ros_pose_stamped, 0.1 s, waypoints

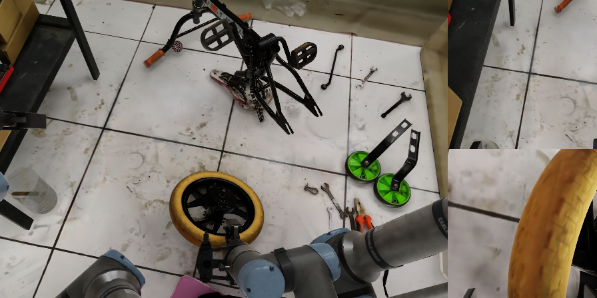R 201 -44 101, 43 16 -89, 90 -1 44, 88. L 373 376 426, 49 -2 -87, -3 -100 1, 88. Camera -20 0 1056, 47 -4 -88, -2 -100 3
right_pose: {position: {x: 0.2008, y: -0.0444, z: 0.1010}, orientation: {x: 0.678, y: 0.696, z: 0.214, w: 0.102}}
right_gripper: {position: 0.0876}
left_pose: {position: {x: 0.3729, y: 0.3758, z: 0.4264}, orientation: {x: 0.967, y: -0.014, z: 0.253, w: 0.008}}
left_gripper: {position: 0.0876}

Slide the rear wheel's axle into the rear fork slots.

right_pose: {position: {x: 0.2052, y: -0.0450, z: 0.0940}, orientation: {x: 0.679, y: 0.696, z: 0.213, w: 0.103}}
